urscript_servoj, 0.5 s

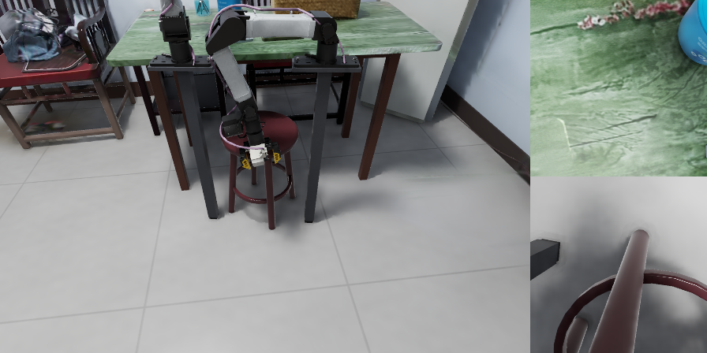R joints 104 175 65 12 -11 -87, -83 -25 -333, -16 -19 -97, -19 97 -16, 94. L joints 12 77 97 -82 7 11, 280 268 314, 47 -2 -88, -2 -100 1, 94. Camera -982 -116 427, 73 7 -68, 7 -100 -2
servoj([1.8147, 3.0589, 1.1332, 0.2055, -0.1981, -1.5196]) # right
rq_move(0) # right
servoj([0.2084, 1.3481, 1.6928, -1.4361, 0.1146, 0.1925]) # left
rq_move(1) # left

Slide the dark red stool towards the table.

servoj([1.7275, 3.0772, 1.1186, 0.1982, -0.1001, -1.6585]) # right
rq_move(0) # left
